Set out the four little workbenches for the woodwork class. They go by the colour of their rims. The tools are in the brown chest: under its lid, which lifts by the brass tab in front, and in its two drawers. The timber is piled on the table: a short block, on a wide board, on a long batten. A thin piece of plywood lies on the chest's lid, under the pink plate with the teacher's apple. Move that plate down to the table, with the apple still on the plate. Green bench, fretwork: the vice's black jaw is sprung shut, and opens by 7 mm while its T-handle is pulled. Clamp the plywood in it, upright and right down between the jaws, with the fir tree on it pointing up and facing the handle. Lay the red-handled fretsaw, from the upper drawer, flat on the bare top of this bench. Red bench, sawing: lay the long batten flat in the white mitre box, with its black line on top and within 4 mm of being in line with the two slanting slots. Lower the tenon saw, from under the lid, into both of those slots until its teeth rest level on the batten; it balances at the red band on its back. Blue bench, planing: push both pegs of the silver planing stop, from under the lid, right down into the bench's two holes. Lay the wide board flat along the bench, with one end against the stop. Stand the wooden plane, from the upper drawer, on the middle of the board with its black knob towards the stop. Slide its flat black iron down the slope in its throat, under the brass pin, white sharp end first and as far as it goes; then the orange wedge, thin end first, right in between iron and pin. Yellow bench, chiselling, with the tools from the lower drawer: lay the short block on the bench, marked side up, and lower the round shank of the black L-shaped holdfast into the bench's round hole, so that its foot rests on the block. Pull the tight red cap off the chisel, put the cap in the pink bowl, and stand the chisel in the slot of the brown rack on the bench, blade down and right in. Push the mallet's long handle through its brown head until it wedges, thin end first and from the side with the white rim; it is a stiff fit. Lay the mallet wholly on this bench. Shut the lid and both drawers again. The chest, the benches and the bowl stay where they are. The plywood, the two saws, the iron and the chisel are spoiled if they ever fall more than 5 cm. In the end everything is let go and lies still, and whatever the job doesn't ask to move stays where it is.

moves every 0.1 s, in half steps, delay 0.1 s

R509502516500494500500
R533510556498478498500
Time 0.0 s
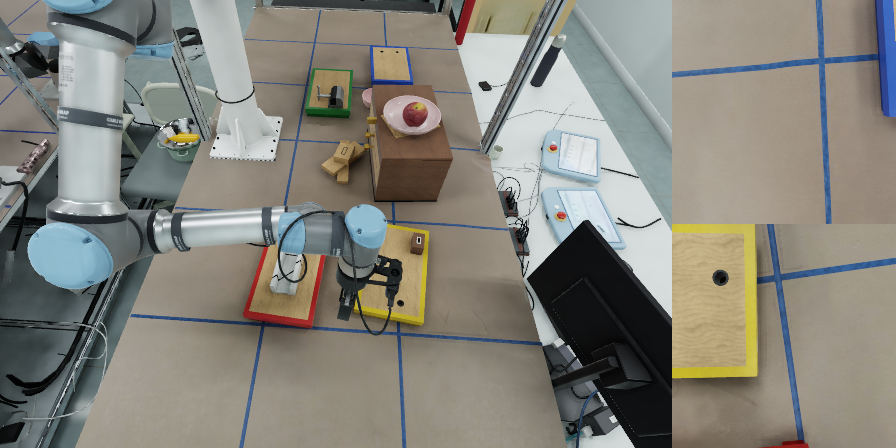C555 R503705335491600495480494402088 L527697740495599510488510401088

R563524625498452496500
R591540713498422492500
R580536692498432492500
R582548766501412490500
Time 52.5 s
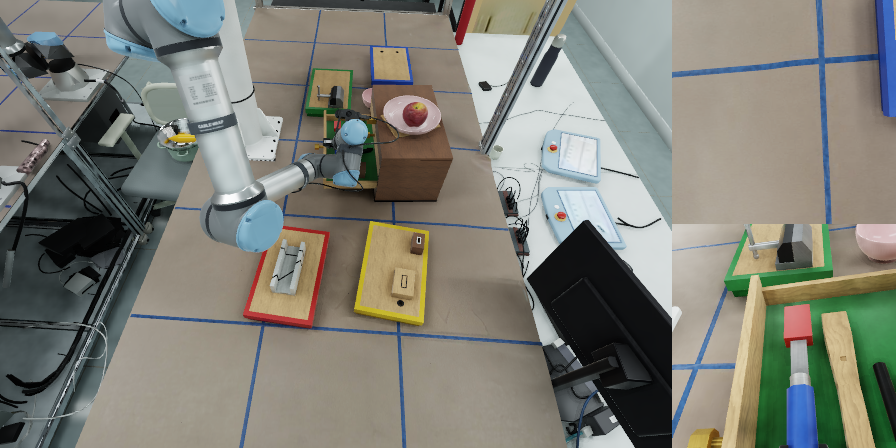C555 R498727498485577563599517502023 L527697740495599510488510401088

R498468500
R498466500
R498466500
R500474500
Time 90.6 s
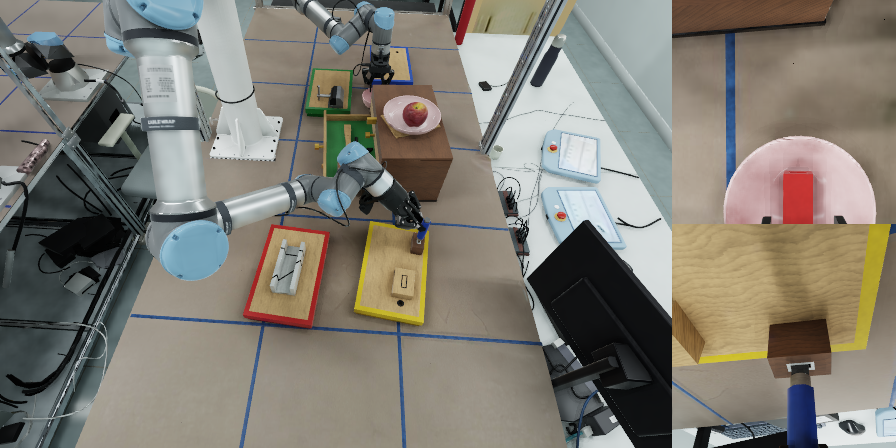C555 R562712396571565473535501594023 L539733594500600500400500506046

R500508502
R500508502
R500508502
R500506502
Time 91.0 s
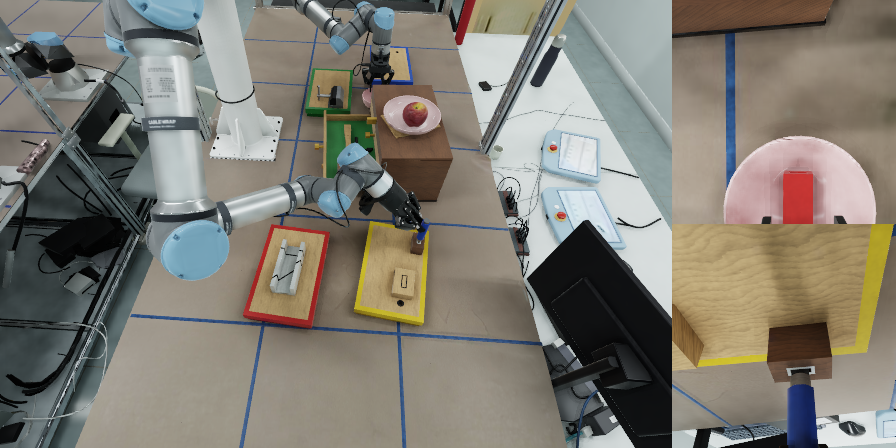C555 R562713397571565473535501594023 L539733594500600500400500506046

R500506502
R500508502
R500508502
R500506502
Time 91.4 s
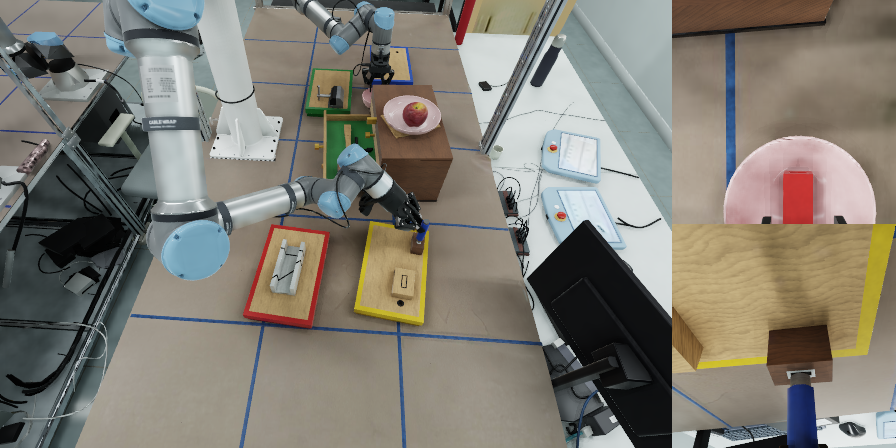C555 R562713397571565473535501594023 L539733594500600500400500506046

R500506502
R500506502
R500506502
R500504502
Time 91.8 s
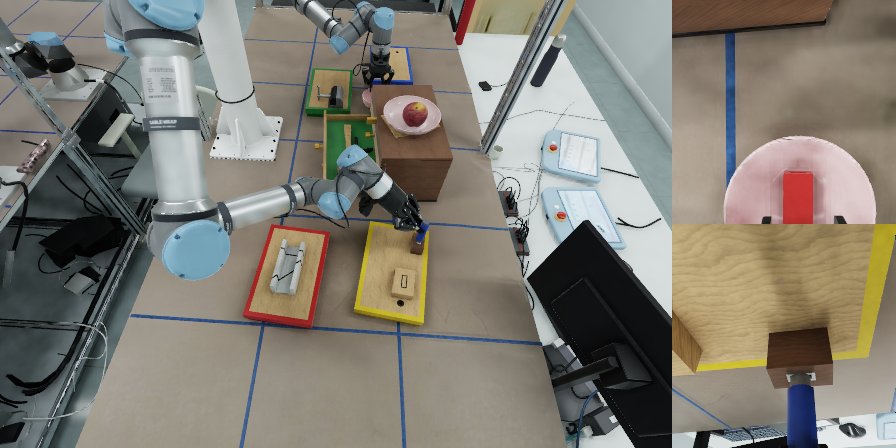C555 R562714397571565473535501594023 L539733594500600500400500506046

hold
hold
hold
R500502502502498500518
R500502502502498500517
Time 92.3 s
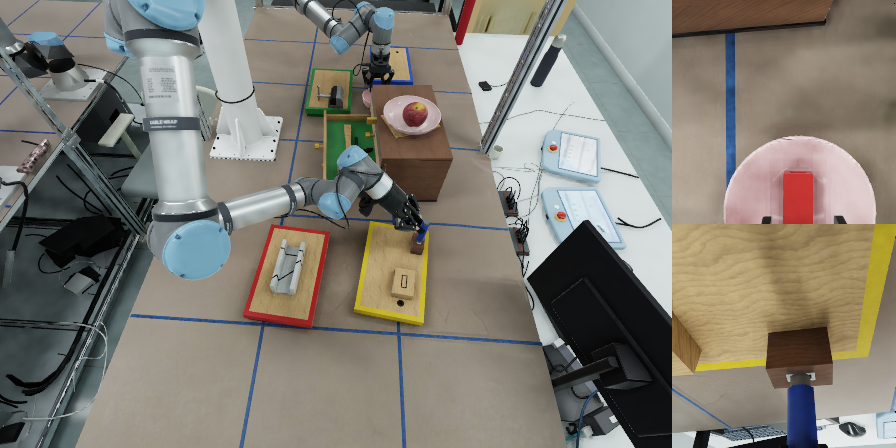C555 R562714397571565473535501594023 L539733594500600500400500506046

R500502502502498500517
R498502500500500502517
R500502500500500500511
hold
